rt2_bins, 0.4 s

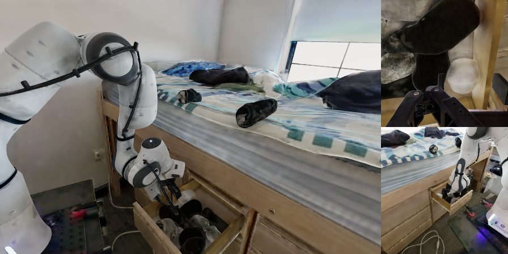R 519 82 -460, 34 13 -93, -8 99 11, 65. Camera 201 -520 176, 50 77 -40, 85 -52 6

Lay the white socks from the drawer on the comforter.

0 144 131 117 147 122 133 63
